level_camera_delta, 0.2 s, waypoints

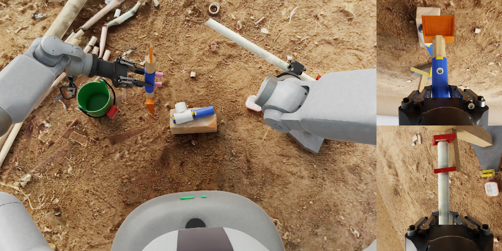R 274 810 374, 29 75 60, -45 66 -61, 21. L -121 939 398, 84 54 0, -6 10 99, 32. Camera 1255, 0 97 26, 100 0 0

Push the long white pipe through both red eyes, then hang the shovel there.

R510502495500500500479 L500500500500500500468
